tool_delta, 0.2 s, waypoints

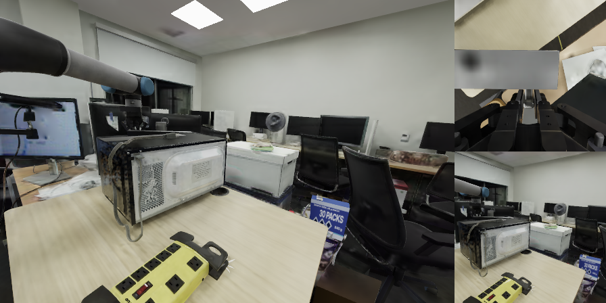R -499 156 928, 1 100 -3, -96 0 -29, 14. Camera 376, 1 22 97, 100 -6 0

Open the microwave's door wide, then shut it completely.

R532505501500500489486
